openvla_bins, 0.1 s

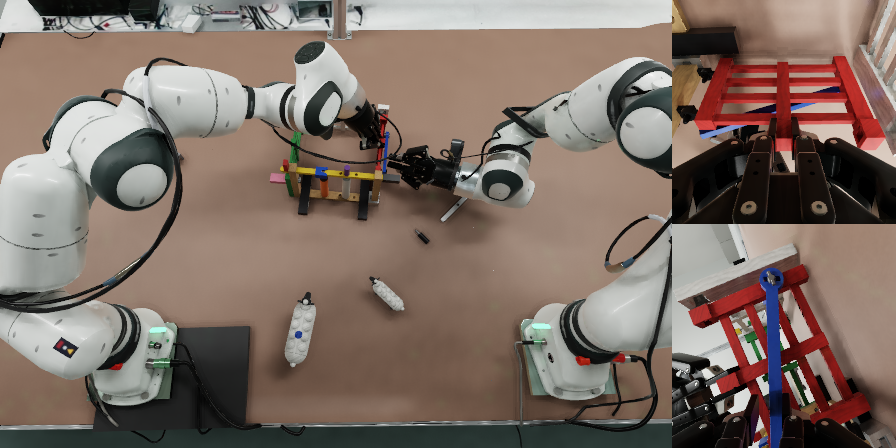R 154 -171 1088, -92 -29 26, -1 69 72, 23. L 118 -219 1074, 49 35 80, 13 -94 33, 15. Camera 1055, 0 -34 -94

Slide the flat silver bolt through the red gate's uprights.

138 130 126 141 139 121 67 129 128 128 128 129 130 0
